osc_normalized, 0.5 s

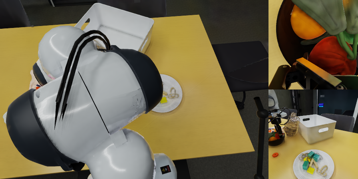R 471 162 55, -1 1 -100, 47 89 1, 85. Camera -7 -8 820, 47 -9 -88, -19 -98 0

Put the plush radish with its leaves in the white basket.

[0.004, 0.001, 0.086, -0.001, 0.009, -0.004, 0.28]
